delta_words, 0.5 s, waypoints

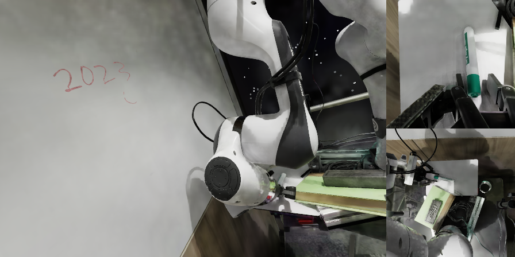R 114 376 517, 37 65 66, 77 19 -61, 36. Camera 451, -8 19 98, 92 39 0

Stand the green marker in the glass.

R right 2 away 3 tipleft 1 open 1
